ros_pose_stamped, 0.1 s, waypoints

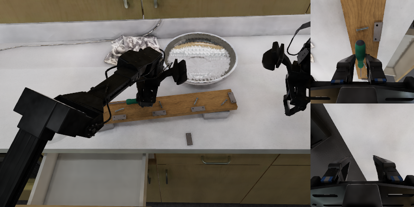R 375 -438 135, -1 0 -100, 87 -49 -1, 62. L 502 1 91, 12 19 -97, -99 10 -10, 25. Camera -6 -18 715, 61 -3 -79, -13 -99 -6
right_pose: {position: {x: 0.3746, y: -0.4379, z: 0.1350}, orientation: {x: -0.862, y: -0.507, z: 0.003, w: 0.002}}
right_gripper: {position: 0.0622}
left_pose: {position: {x: 0.5025, y: 0.0012, z: 0.0908}, orientation: {x: -0.669, y: 0.735, z: 0.032, w: 0.109}}
left_gripper: {position: 0.0252}

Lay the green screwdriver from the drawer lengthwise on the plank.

right_pose: {position: {x: 0.3749, y: -0.4381, z: 0.1346}, orientation: {x: -0.861, y: -0.508, z: 0.003, w: 0.003}}
right_gripper: {position: 0.0633}
left_pose: {position: {x: 0.5035, y: 0.0024, z: 0.0923}, orientation: {x: -0.666, y: 0.738, z: 0.031, w: 0.108}}
left_gripper: {position: 0.0094}
